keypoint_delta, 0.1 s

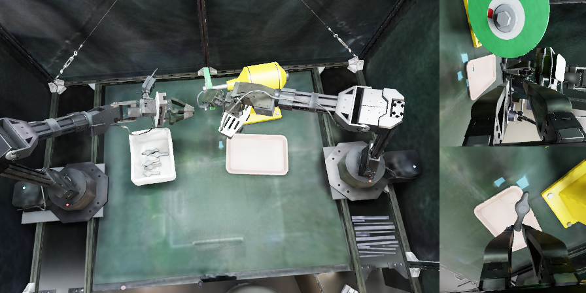R 46 906 371, 2 100 -2, 48 1 88, 12. L -101 853 408, 95 26 16, 25 -96 8, 22. Camera 1044, -1 95 32, 100 1 0

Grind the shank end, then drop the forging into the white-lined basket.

R486475518500500514482500496 L504502498501484499504494499
